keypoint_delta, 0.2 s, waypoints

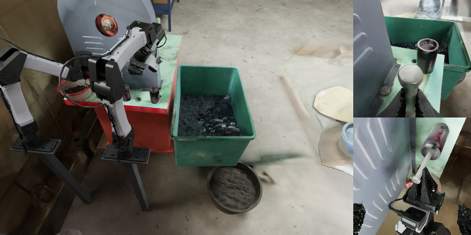R -200 546 813, -50 75 43, -14 41 -90, 93. L -294 659 853, 93 32 15, 15 1 -99, 12. Camera 1258, 0 75 66, 100 0 0

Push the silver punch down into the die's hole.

R500500500501498504500502496 L500501500505500462494499537
